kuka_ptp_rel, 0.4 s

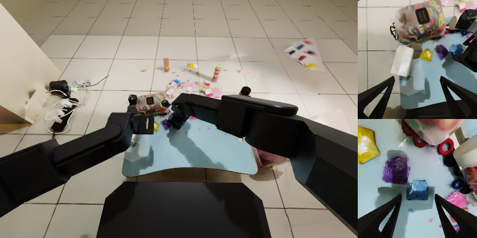R joints -49 0 86 -43 -55 4 61, 574 18 19, 3 3 -100, 80 -60 1, 71. L joints 25 -35 -63 105 45 58 -58, 499 189 120, 41 1 -91, 0 -100 -1, 99. Torso joints 268. Base. Camera 220 23 646, 52 0 -86, 1 -100 1

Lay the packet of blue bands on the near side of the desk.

R: PTP_REL {A1 0.31, A2 -0.90, A3 0.00, A4 2.34, A5 0.00, A6 0.86, A7 -1.07}
R: GRIP(67.1)
